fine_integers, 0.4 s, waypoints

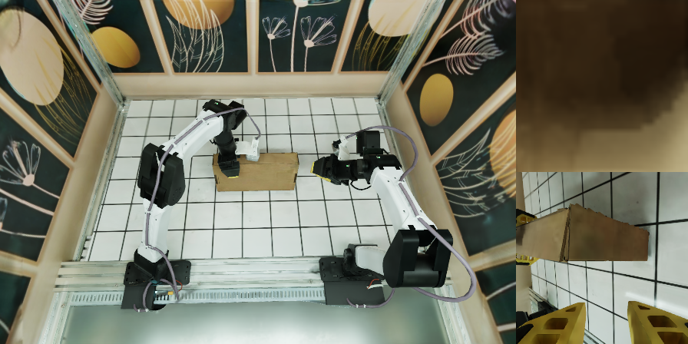R 269 -197 171, 33 66 -67, -1 -71 -70, 29. L 320 64 115, -20 -18 -96, -98 0 20, 52. Camera -165 5 951, 49 -2 -87, -2 -100 1
26864,-19749,17058,-23373,1763,-3890,2949,31986,6440,11512,20459,-20119,-162,5222

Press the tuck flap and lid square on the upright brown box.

26881,-19738,17060,-23368,1741,-3911,2984,30571,6373,11042,20952,-20745,756,5003
